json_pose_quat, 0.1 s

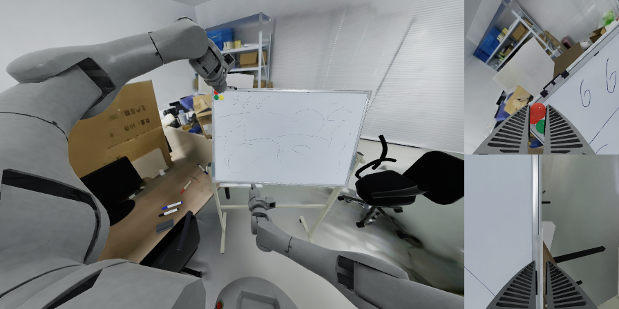R 643 70 -6, 92 18 -36, -37 2 -93, 15. L 808 253 561, 92 17 -36, -15 -68 -71, 26. Base. Head 12 36. Camera 48 37 674, 79 20 -58, 19 -98 -8
{"right": {"position": [0.643, 0.070, -0.006], "rotation": [0.451, -0.612, 0.552, -0.342], "gripper": 0.015}, "left": {"position": [0.808, 0.253, 0.561], "rotation": [0.285, -0.776, 0.279, -0.489], "gripper": 0.026}, "base": [0.000, 0.000, 0.000], "head": [0.204, 0.627]}

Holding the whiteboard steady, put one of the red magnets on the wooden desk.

{"right": {"gripper": 0.007}, "left": {"position": [0.785, 0.272, 0.586], "rotation": [0.286, -0.775, 0.279, -0.489], "gripper": 0.017}, "base": [0.000, 0.000, -0.001]}
